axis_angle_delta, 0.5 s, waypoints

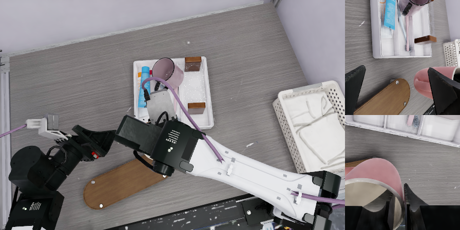R 257 -23 167, 45 -7 -89, 3 -100 9, 10. L 315 153 165, 73 -58 -37, -18 -68 71, 89. Camera 151 -18 774, 27 -4 -96, -22 -97 -2

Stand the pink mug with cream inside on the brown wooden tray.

right position: -5.2 2.9 -1.7; rotation: 0.48 -0.42 -0.77 8.7; gripper: 0.0
left position: 3.0 -3.9 -0.5; rotation: 0.45 -0.22 -0.86 9.1; gripper: 7.9
